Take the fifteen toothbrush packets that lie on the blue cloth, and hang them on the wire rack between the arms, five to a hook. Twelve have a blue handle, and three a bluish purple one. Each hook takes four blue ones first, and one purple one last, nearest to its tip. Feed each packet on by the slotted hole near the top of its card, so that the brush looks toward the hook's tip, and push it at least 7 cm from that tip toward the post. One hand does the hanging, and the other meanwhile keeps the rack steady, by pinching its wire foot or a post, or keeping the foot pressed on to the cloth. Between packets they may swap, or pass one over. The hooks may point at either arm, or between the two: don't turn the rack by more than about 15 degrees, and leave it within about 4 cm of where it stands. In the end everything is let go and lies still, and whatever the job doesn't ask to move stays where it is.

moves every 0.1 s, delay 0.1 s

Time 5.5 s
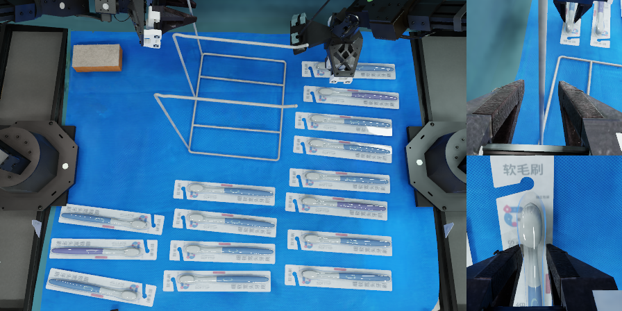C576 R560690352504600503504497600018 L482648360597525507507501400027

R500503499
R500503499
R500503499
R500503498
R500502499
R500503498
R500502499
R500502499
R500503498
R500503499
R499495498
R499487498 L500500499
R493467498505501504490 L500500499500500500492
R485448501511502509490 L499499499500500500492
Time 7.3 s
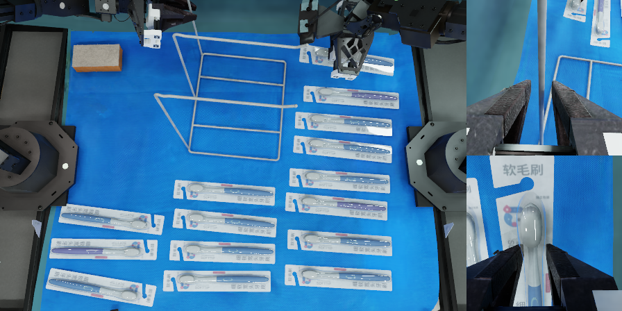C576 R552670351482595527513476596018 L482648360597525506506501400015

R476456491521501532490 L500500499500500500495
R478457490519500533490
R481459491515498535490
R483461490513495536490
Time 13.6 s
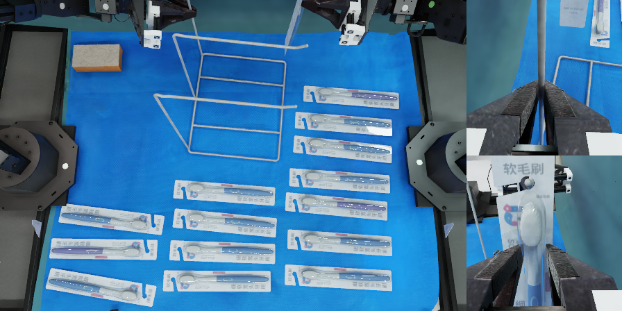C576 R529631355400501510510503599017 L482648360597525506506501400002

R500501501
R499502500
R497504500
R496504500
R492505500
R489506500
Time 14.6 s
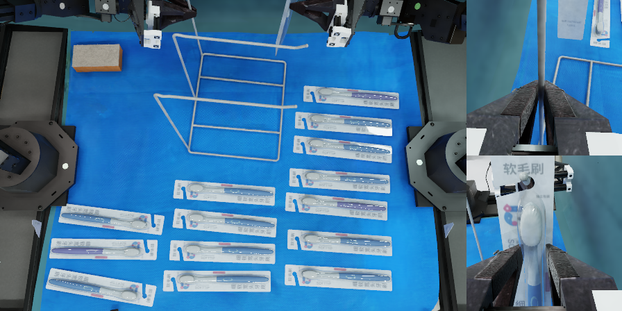C576 R523633356401501510510503599017 L482648360597525506506501400002

R468500502
R466500502
R467500502
R469500502
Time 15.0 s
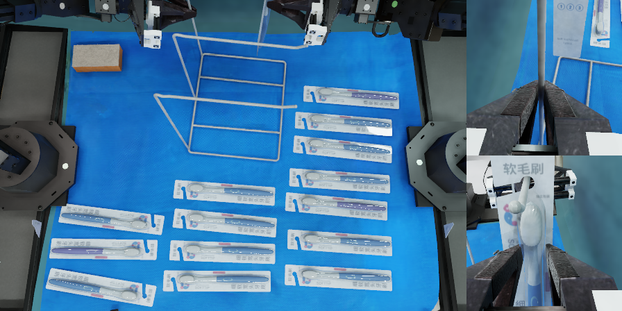C576 R512634357400501510510503599017 L482648360597525507506501400002

R476500502
R481501501
R490500500
R496500499
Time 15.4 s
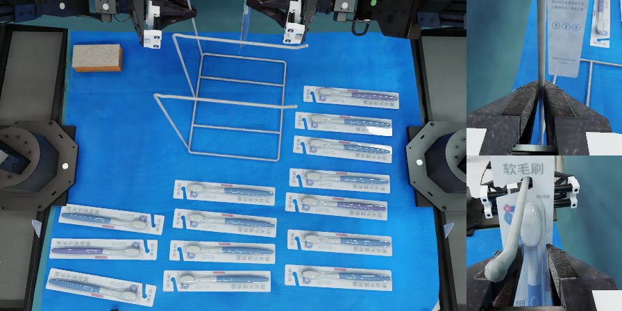C576 R504634357401501510510503599017 L482648360597525507506501400002

hold
hold
hold
R500499499500499499516
R500499499500499500516
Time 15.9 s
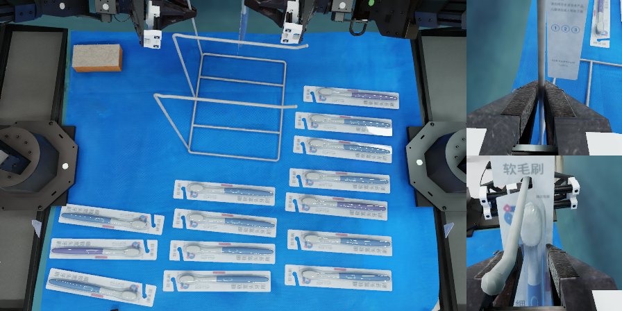C576 R504634357400502510510502599020 L482648360597525507506501400002

R508500500500500500512
R515499500
R536504499500501499500
R554506500501502499500
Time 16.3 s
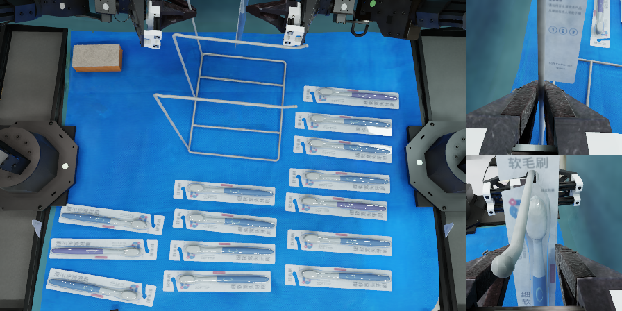C576 R508635356400502509509502600032 L482648360597525507506501400002

R558517501502509492500
R553527499503515485500
R533535496503518477500
R517539497502520473500
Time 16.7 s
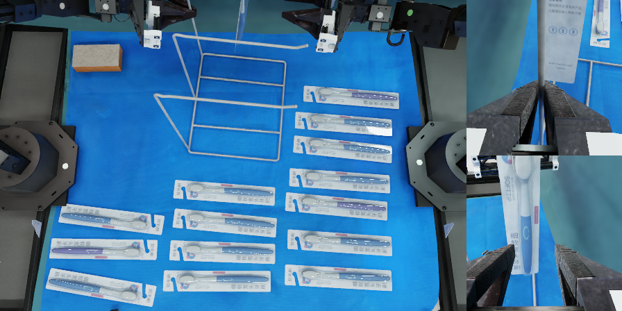C576 R525642358404517524524495597032 L482648360597525507506501400002

R508540495500519470500
R507539492497518469500
R512535489495516468500
R515529487493514468500
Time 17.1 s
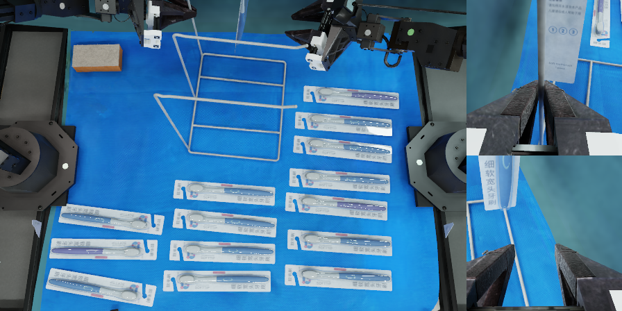C576 R528657355425551542540483590032 L482648360597525507506501400002

R517520485493509471500
R513511486493504479500
R515510479489503479500
R520512469486500475500
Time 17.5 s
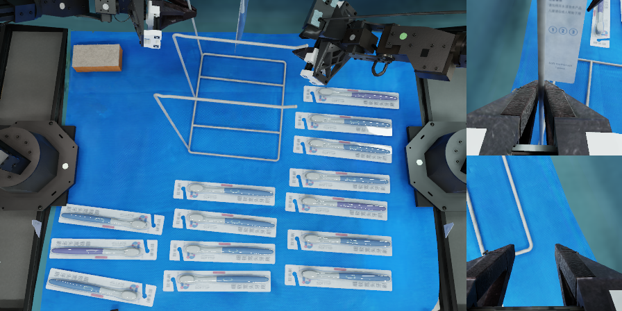C576 R534663349449576542539477589032 L482648360597525507506501400002

R525513459484496471500
R526512453482492471500
R528511451481490471500
R528513451480488473500
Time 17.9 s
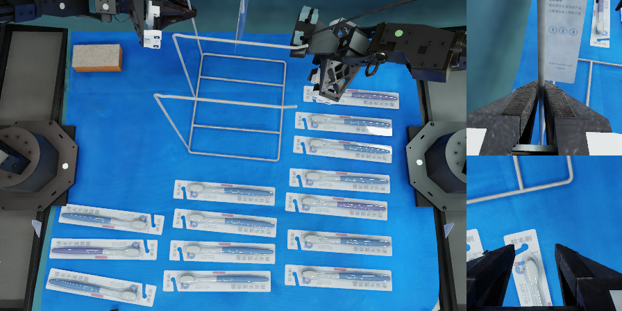C576 R543668333478595520523485596032 L482648360597525507506501400002

R528518451480487474500
R520527466486492482500
R512536481492496489500
R507532493496498495500
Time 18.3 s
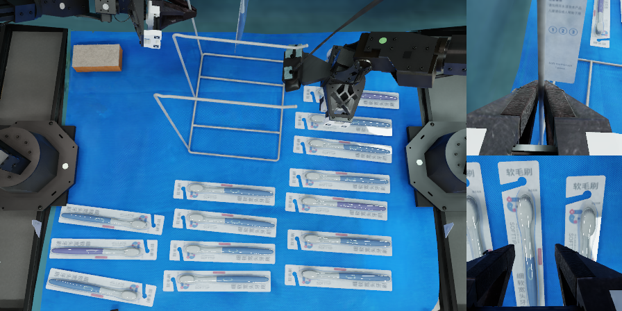C576 R549675321499600501511499599032 L482648360597525507506501400002

R507525497498499497500
R506515499
R507510499
R507506499
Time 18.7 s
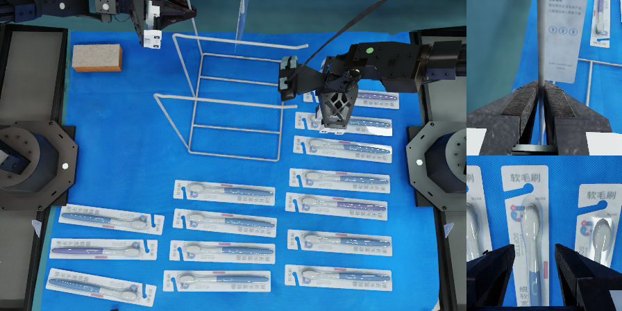C576 R550680320499600500510500600032 L482648360597525507506501400002

R507505499
R507505499
R507505499
R505504500
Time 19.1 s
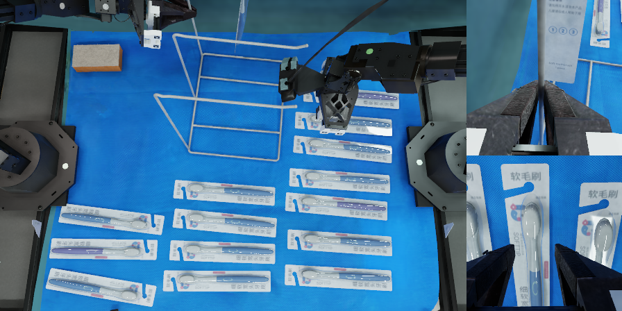C576 R550681319500600499510501600032 L482648360597525507506501400002

R503502501
R502501501
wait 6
R505507498501500499500
R509514496502500498500
